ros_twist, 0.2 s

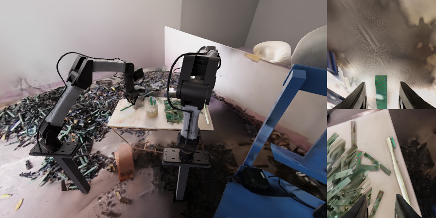R 311 -401 178, 43 -12 -89, -28 -96 0, 28. L 374 28 27, -1 1 -100, -68 -73 0, 33. Camera -396 -239 599, 78 6 -63, 8 -100 0

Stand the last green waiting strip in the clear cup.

right_twist: {linear: {x: 0.000, y: 0.000, z: 0.000}, angular: {x: 0.00, y: 0.00, z: 0.00}}
right_gripper: {position: 0.028}
left_twist: {linear: {x: -0.013, y: 0.011, z: -0.058}, angular: {x: 0.02, y: 0.02, z: 0.00}}
left_gripper: {position: 0.033}
